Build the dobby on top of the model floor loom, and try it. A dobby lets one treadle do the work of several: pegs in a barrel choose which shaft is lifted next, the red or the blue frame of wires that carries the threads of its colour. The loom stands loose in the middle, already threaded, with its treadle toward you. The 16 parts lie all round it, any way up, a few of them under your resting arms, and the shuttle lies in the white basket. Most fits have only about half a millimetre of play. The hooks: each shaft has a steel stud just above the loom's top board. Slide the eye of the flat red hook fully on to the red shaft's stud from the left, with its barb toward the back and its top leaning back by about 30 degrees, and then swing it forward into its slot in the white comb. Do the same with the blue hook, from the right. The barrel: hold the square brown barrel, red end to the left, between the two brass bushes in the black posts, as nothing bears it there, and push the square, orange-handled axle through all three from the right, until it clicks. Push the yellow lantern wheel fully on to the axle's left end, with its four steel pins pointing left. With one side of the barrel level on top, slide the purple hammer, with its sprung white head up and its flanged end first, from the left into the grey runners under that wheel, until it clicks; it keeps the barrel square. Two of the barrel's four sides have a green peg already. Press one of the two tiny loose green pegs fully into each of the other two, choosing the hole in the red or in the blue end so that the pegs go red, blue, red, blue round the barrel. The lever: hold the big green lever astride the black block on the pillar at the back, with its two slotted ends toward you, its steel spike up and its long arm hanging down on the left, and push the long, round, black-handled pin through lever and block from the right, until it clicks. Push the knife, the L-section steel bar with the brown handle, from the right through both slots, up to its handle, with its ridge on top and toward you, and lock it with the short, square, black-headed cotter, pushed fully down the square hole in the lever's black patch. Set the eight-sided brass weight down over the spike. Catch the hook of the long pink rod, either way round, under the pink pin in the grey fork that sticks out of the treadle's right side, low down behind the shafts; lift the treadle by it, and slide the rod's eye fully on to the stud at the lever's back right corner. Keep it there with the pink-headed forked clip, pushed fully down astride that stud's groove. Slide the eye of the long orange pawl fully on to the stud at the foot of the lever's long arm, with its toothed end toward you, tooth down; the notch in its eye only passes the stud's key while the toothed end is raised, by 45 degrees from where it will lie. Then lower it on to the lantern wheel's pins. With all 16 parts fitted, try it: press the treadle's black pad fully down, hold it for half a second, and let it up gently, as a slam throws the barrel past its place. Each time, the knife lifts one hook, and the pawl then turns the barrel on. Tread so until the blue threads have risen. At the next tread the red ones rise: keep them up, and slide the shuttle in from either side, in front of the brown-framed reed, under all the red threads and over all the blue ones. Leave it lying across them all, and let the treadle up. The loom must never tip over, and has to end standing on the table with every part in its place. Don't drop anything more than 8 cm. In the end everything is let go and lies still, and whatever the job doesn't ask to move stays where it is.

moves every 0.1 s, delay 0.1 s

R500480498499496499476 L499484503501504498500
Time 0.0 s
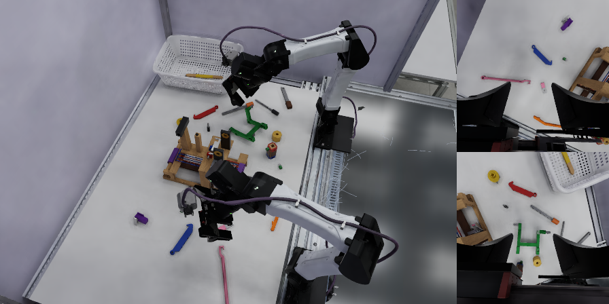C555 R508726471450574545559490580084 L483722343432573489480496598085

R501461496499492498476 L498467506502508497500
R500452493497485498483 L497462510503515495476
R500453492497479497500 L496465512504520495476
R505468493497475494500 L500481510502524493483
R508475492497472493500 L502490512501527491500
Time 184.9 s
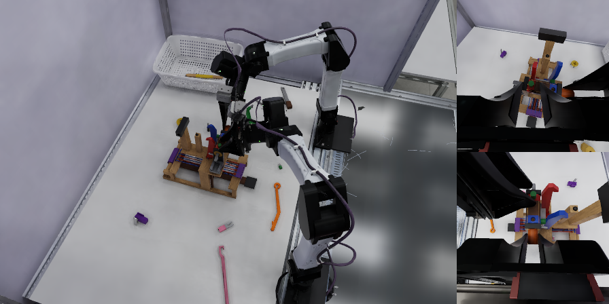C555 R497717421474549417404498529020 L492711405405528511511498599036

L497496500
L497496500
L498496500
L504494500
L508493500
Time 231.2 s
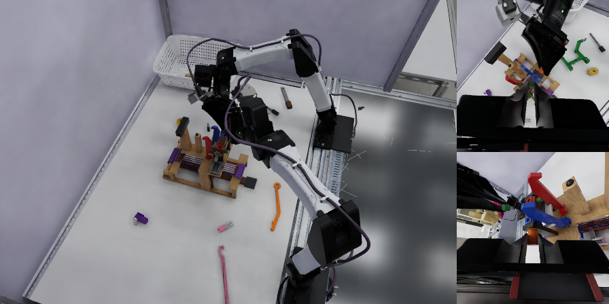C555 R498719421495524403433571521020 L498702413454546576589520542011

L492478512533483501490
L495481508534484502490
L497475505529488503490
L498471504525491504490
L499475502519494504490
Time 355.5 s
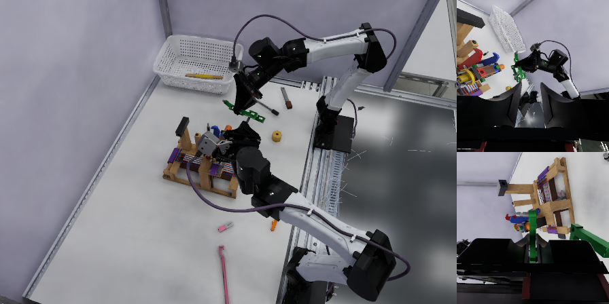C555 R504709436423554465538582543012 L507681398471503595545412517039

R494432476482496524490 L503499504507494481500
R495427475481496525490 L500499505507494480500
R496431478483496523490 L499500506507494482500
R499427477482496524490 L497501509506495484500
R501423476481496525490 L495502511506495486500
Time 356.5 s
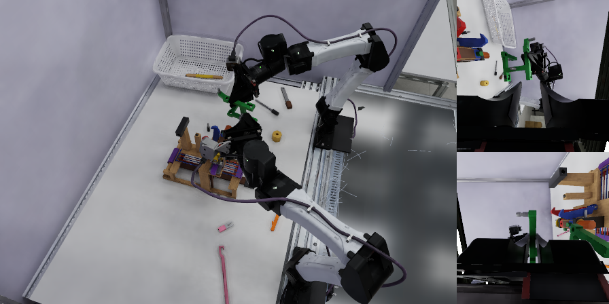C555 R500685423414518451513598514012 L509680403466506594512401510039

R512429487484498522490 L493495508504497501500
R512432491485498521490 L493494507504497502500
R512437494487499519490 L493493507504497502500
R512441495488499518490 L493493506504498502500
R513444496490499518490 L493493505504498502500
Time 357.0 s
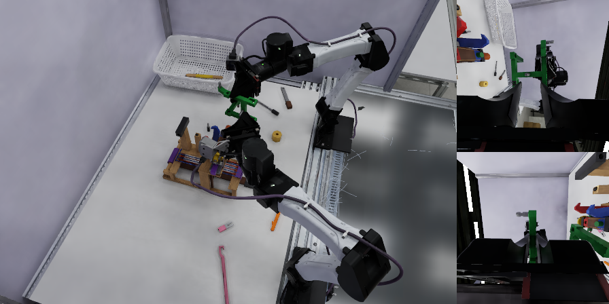C555 R500675418415504448503600502012 L508681405466506594510401510039

R513446496490499517490 L494492505504498502500
R513449497491499516490 L495492504504498502500
R512452498492499515490 L494492506504498502500
R512455499493500515490 L493492509504498502500
R511457500494500514490 L492492510504498502500
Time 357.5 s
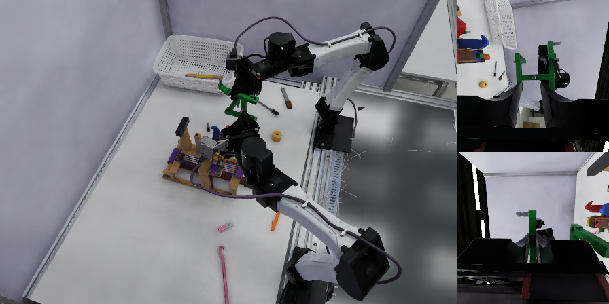C555 R501671417415498447500600497012 L508682406466506594510401510039

R511458500495500514490 L493491508504498502500
R512459500495499513490 L494488505504498502500
R511459500495500513490 L495486503505498503500
R511460500495500513490 L495486503505498503500
R510463500496500512490 L495489503504498503500
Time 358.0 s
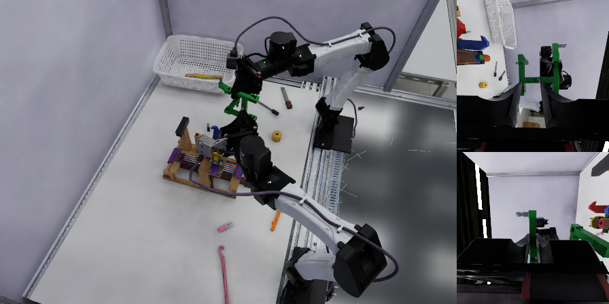C555 R501669417415495448497600496012 L507682408466506594509401510039

R508470501497500510490 L495491503503498502500
R506477500497499508490 L495498502
R505485500498499505490 L496505501
R503491499499498503490 L496511500497498498500
R503493499 L496513500496498497500
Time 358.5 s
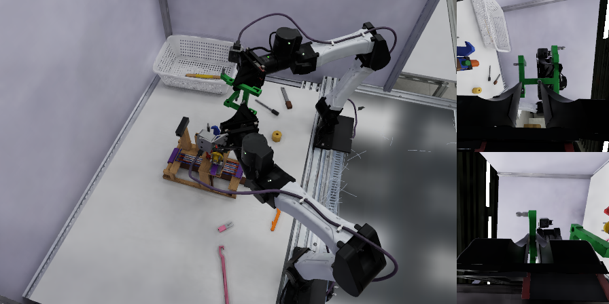C555 R502663417415487449489599493012 L507676408465499594514401504039

R503494499 L496513500496498497500
R503495499 L497513500496499497500
R503495499 L497514500496499497500
R503495498 L497513500496499497500
R503495499 L497513500496499497500
R503495499 L498513501496499497500
R503495499 L498513501496499497500
R502495498 L498512501496499498500
R502495498 L498513500496499498500
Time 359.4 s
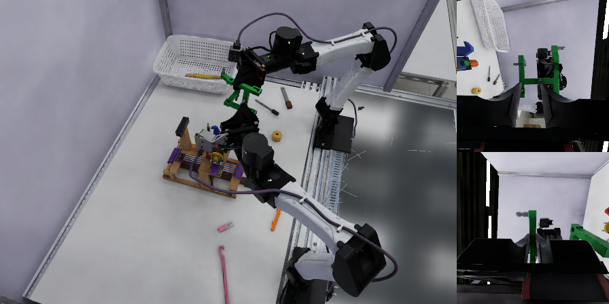C555 R503662418415487449489599493012 L507676409465498594514401503039

R502495498 L498513500496499498500
R502496498 L495515504496500497500
R502496498 L493518508496500497500
R502496498 L491519512496500497500
R502497498 L490518514496500497500
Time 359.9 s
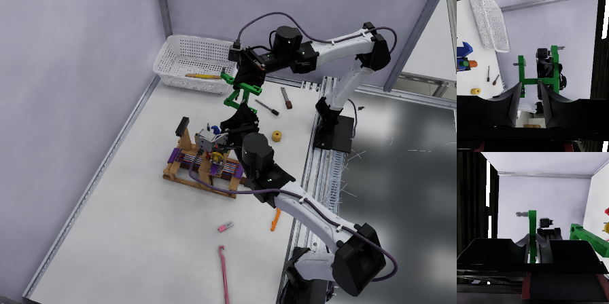C555 R502662418415487449489599493012 L507676409465497594514401502039

R503498497 L492517512496500497500
R504499494 L492518512496500497500
R506499491499496501490 L493518511495500497500
R507499490500495501490 L493518511495500497500
R508499488500495501490 L494518512495500497500
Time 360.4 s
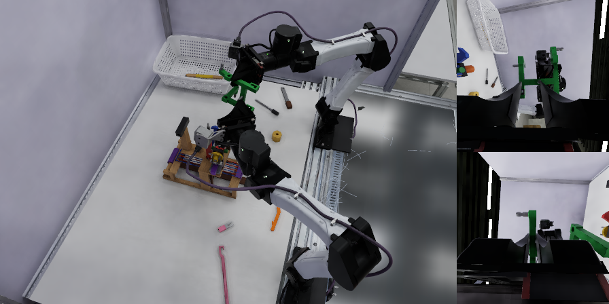C555 R501661421413487453488599494012 L505675412465496594515401501039

R509499486500493501490 L495518512495500497500
R510499485500493501490 L495518512495500497500
R511500484500492501490 L496519512494500496500
R511500482500491501490 L497519511494500496500
R512500481500490501490 L498520510494500496500
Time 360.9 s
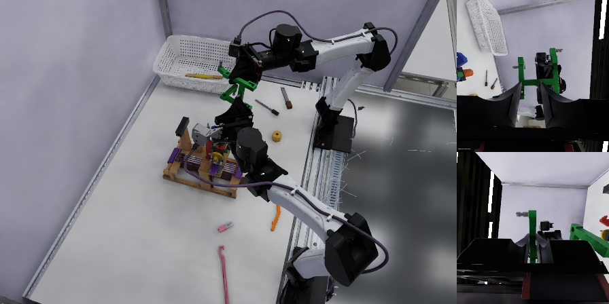C555 R500661422411486457488599494012 L503675413465495593515401501039

R513501480500490501490 L499520508494501497500
R513501480500489501490 L499520508494501497500
R513501480500489501490 L499520508494501497500
R513501480500489501490 L499520508494501497500
R513501480500489501490 L499521508494501497500
R513501480500489501490 L499520508494501497500
R513501479500489501490 L499521508494501497500
R513501480500489501490 L499520508494501497500
R513501480500489501490 L499521508494501497500
R513501480500489501490 L499521508494501497500
R513501479500489501490 L499521507494501497500
R513501479500489501490 L499520507494501497500
R513501479500489501490 L500521508494501497500
R513501480500489501490 L500521508494501497500
R513501480500489501490 L499520507494501497500
R513501479500489501490 L499521507494501497500
R513501479500489501490 L499520507494501497500
R513501479500489500490 L499520507494501497500
R513501480500489501490 L500520507494501497500
R513501479500489501490 L500521508494501497461
R513501479500489501490 L500521508494501497461
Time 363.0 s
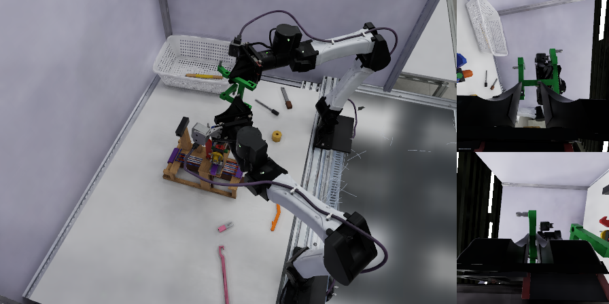C555 R500661423411486457488599494012 L503674414464494593515401500032

R513500480500489501490 L499524507493501496475
R514499480499489501490 L498532507491501494495
R514499479499489501490 L498532507491501495495
R514499479499489501490 L498532507491501495495
R514499479499489501490 L498532507491501494495
R514499479499489501490 L498532507491501495495
R514498479499489501490 L498532507491501495495
R514499479499489501490 L498532507491501495495
R514499479499489501490 L498532507491501494495
R514499479499489501490 L498532507491501494495
R514499479499489501490 L498532507491501495495
R514498480499489501490 L498532507491501495495
R514499479499489501490 L498532507491501494533
R514499479499489501490 L498532507491501495533
R514499479499489501490 L498531507491501495527
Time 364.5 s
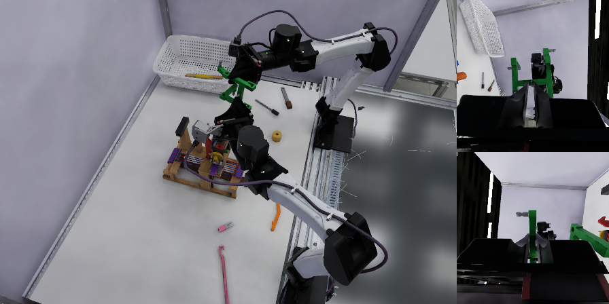C555 R500661422411487456488599494012 L503673414464493593516401498024

R511502483500491500490 L500527505492501496500
R508500489500494501490 L500524503492501497500
R505500494499496501490 L500524503492501497500
R505500494499496501490 L500524503492501497500
R505500494499496501490 L500525503492501497500
R505500494499496501490 L500524503492501497500
R505500494499496501490 L501524498492501497500
R505500494499496501490 L503524493492501497500
R505500494499496501490 L503524493492501497500
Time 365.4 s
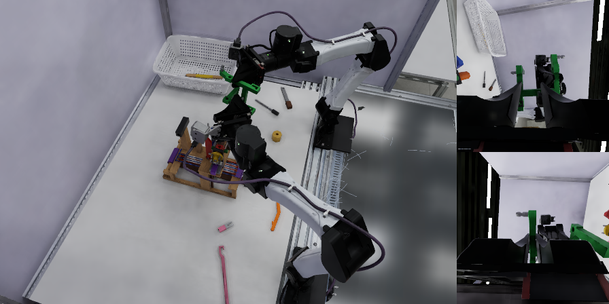C555 R502661419414487451489599494012 L503674415464495593514401500039

R504500495 L505524491493501497500
R502500498 L504525490493501497500
L503525489493501497500
R498500502 L502525492493501497500
R496499505499503501490 L501524492493501497500
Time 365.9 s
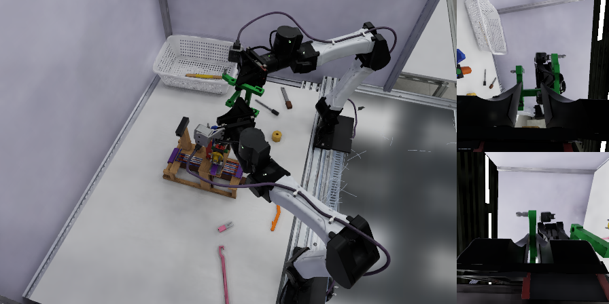C555 R504661416417487445489599493012 L505674413464495593514401500039

R495499506499504501490 L501524490493501497500
R495499507499504501490 L501524488493501497500
R495499507499505501490 L501524488493501497500
R494498509499506502490 L500523489493501498500
R494496509500506502490 L498522491493500498500
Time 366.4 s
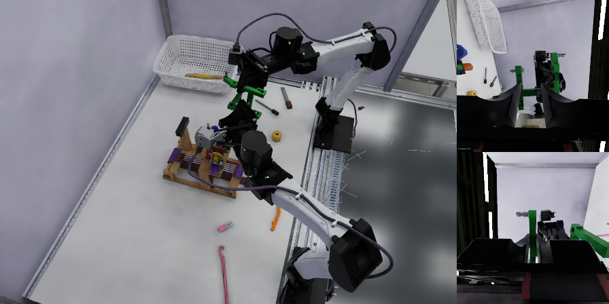C555 R505662414419488443491599492012 L506675411465496594513401500039

R494495510500506503490 L498520492493500498500
R495493508500506503490 L498519492494500498500
R496493507500505503490 L498519492494500498500
R496493507500505503490 L498519492494500498500
R496493507500505503490 L498519492494500498500
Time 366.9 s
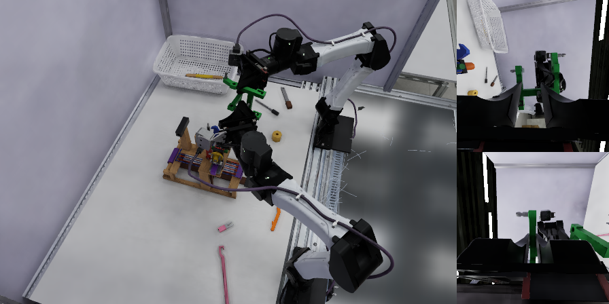C555 R505663414418488443491599492012 L506676411465496594513401501039

R496494507500505503490 L498519492494500498500
R495495503497500503490 L496525489491500499521
R494497499493495503490 L495530485488500499521
R493500494490489502490 L493539479484499500515
R494504490489484501490 L493544474482500502500
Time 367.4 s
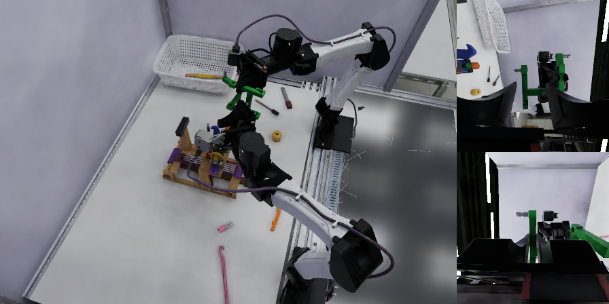C555 R504662414419486443491599489012 L505678410464500593512401504061

R498500492491486502490 L494552470479500502500
R503494496494491504490 L495558467477501502500
R507487500496495505490 L499555472478503500500
R504506494501495499490 L505533475485507503500
R497522492505495492490 L507512477492509508500
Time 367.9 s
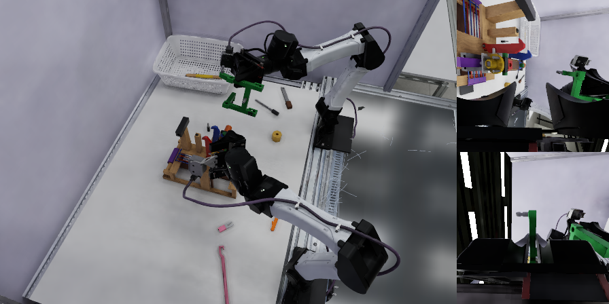C555 R504656414426470440482595475012 L498701399458530586503406534061

R492532490507495489490 L506509475493510509500
R490534491507496488490 L507510474494511508500
R489533492506498488490 L508509473495512508500
R488531494506499488490 L508508474496512508500
R489527497505500489490 L508509474497513507500
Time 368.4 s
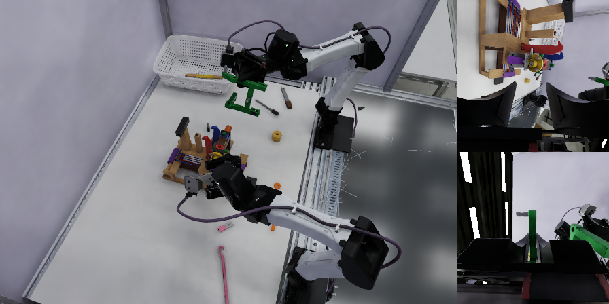C555 R505657413429471436483595475012 L497716387461548579501415552061

R492521499504501492490 L508509475498513506500
R495514499502501494490 L508509476499513505500
R498509500501501496490 L512488494503510508477
R498505501 L517466512508507511477
R499503501 L519447526511504514484
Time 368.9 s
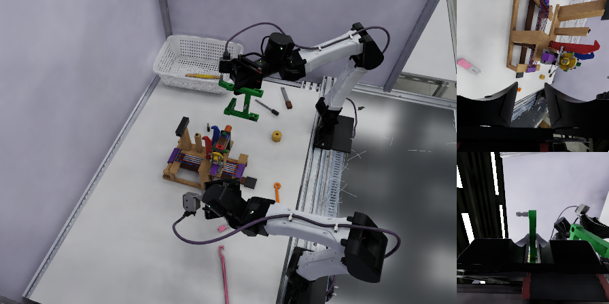C555 R503662412427479435491597478012 L498727376467559574499422562047

L518434529515500516500
L514427526518496515500
L509423524520494514500
L508418523523493513500
L504428518521495512500
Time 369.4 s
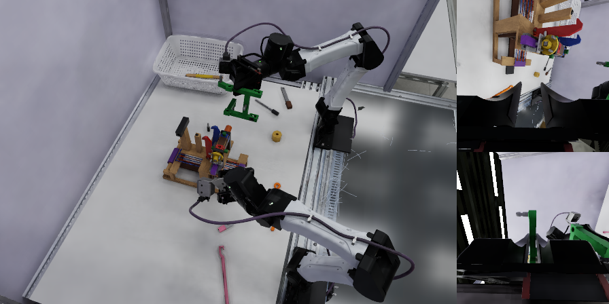C555 R502663412426480436492597479012 L506717383462554575504420559039

L506426517523495512500
L507423516524495512500
R502498500 L507428516522498512500
R502496500 L508419517526498512500
R502496500 L503429513523498511500
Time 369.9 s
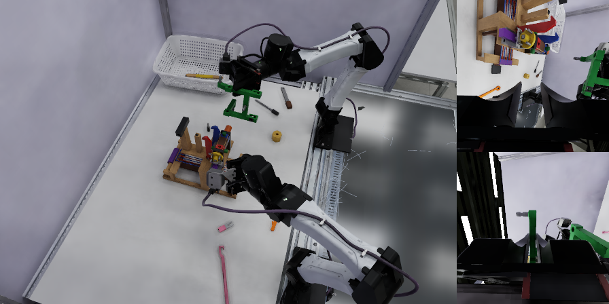C555 R502664412426480436492597479012 L510707387455546576502415553039

R502496500 L507423515526498510500
R502496500 L508429513524500510500
R502497500 L507429511524500510500
R502496500 L505426515526500510500
R502497500 L505422520527500510500
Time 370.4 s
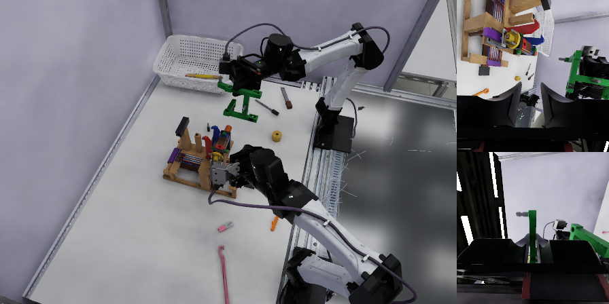C555 R502663412426480436492597479012 L510700390450540577500411546039

R501497500 L506426519526501510500
R501498500 L504433514523502509500
L500441514521501508500
L499443518520502508500
L500444520520503508500
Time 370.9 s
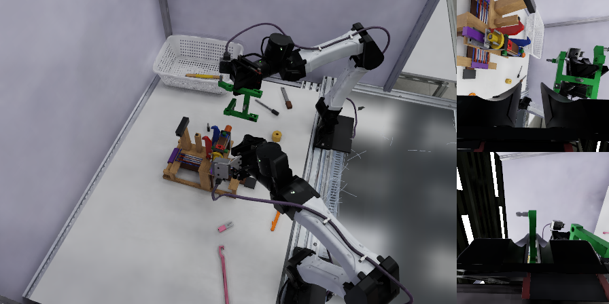C555 R502663413426479436491597479012 L510694395447532579500407538039

L501445519520504509500
L501445516520504509500
L502444515519504509500
L504446512518504509500
L504446512518504509500
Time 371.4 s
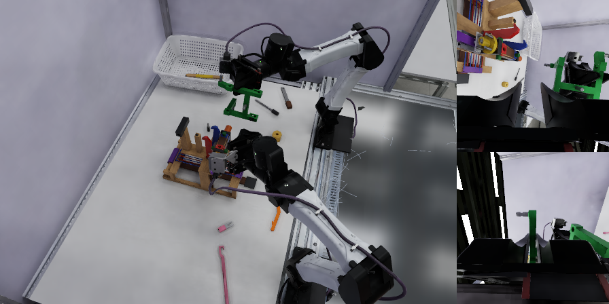C555 R502663413426479436491597478012 L508694399446531579500407536039

L504446512518504509500
L503447511518504509500
L503448512517505508500
L503448512518505508500
L504447512518505508500
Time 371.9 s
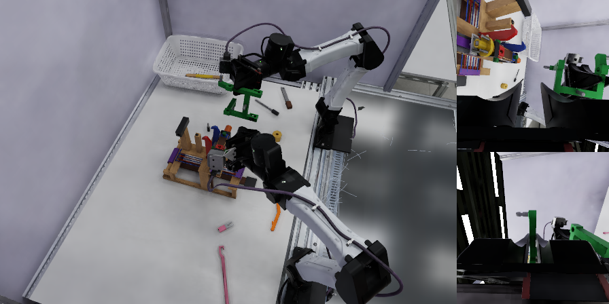C555 R502663413426479436491597478012 L506694402446530578500407536039

L505447510518505508500
L506446508517505509500
L507446506517505509500
L507446506517505509500
L507447506517505509500
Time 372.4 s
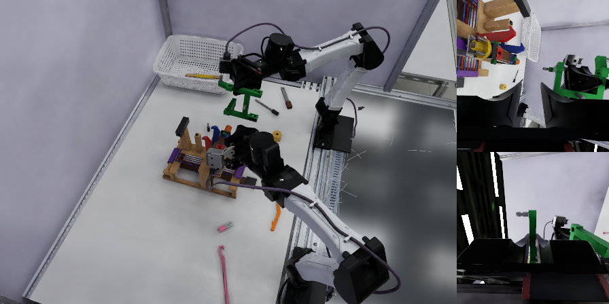C555 R502663413426479436491597478012 L506694403446530579500406535039

L507448506517505509500
L507451505516505508500
L507460504513504507500
L506471502510503505500
R499502500 L506473502509503504500
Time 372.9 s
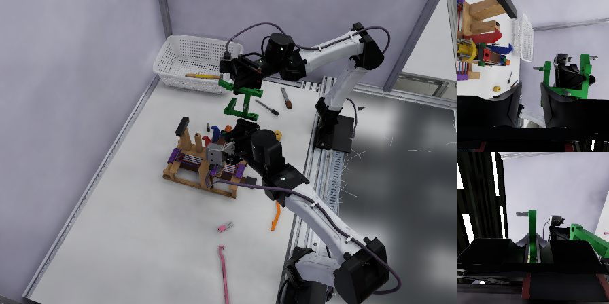C555 R503662413426478436490597478012 L506688404446523581504404529039

R498504500 L505475502509503504500
R497506499 L505478502508503504500
R496508499502500497490 L504480502507502503500
R495510499502500497490 L503483501506502503500
R494511499502500496490 L503484501505501503500
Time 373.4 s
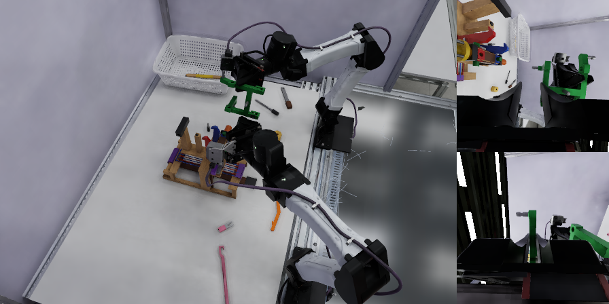C555 R504660413427475436488596477012 L506686404446520582505404526038

R494511499502500496490 L503484501505501503500
R494511499502500496490 L502485501505501502500
R494511499502500496490 L502486501505501502500
R494513499502500496490 L502488501504501502500
R494513498502500495490 L502489501504501502500
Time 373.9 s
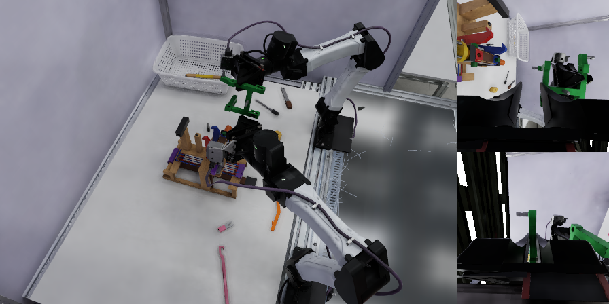C555 R504659413427474436487596477012 L506685404446518582506403525038

R494514498502500495490 L502490501503501501500
R494514498502500495490 L502490501503501501500
R493515499502500495490 L502491501503501501500
R493516499502500495490 L502491501503501501500
R493516499502500495490 L502487504502501503500
R493516498502500495490 L501482506501501504500
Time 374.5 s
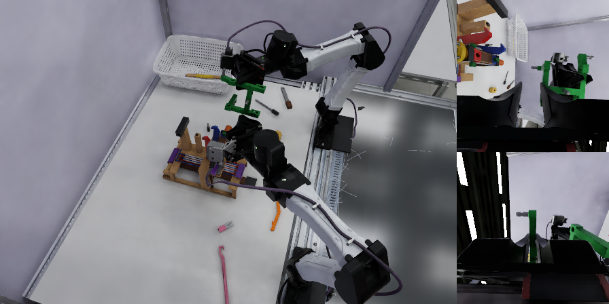C555 R504658413428474436486596476012 L506684404446517583506403524037

R493517498502500495490 L499481510501501505505
R492521498503501494490 L497483513500501506505
R489528497504501492490 L495490513500501505505
R487533495505501489490 L494496514500501504500
R487535493505500489490 L494499515
